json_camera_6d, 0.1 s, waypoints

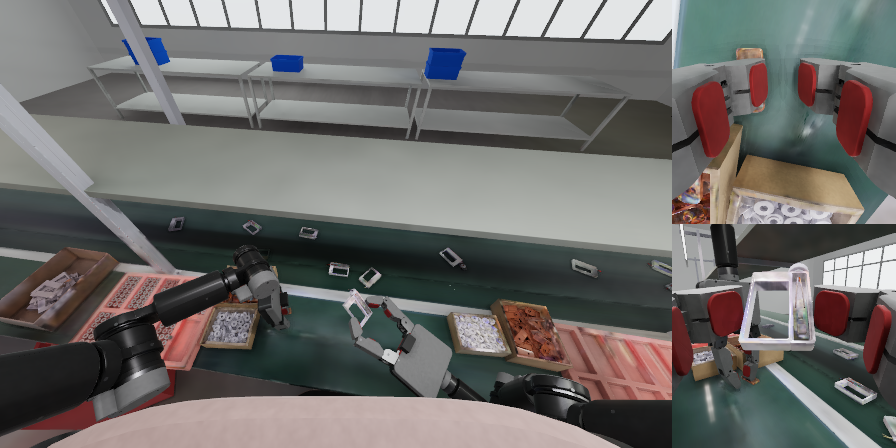R 64 246 654, -78 -56 29, 61 -56 57, 32. L -194 358 852, 6 67 74, 19 72 -67, 33. Base. Camera 881, 1 -69 -73
{"right": {"position": [0.064, 0.246, 0.654], "rotation": [0.154, -0.616, -0.773, 0.608, -0.557, 0.565], "gripper": 0.032}, "left": {"position": [-0.194, 0.358, 0.852], "rotation": [0.980, -0.178, 0.087, 0.190, 0.719, -0.669], "gripper": 0.033}, "base": [0.000, 0.000, 0.000]}

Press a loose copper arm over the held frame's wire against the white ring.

{"right": {"position": [0.064, 0.246, 0.654], "rotation": [0.151, -0.624, -0.767, 0.610, -0.552, 0.569], "gripper": 0.024}, "left": {"position": [-0.196, 0.359, 0.852], "rotation": [0.978, -0.185, 0.102, 0.205, 0.720, -0.663], "gripper": 0.033}, "base": [0.000, 0.000, 0.000]}
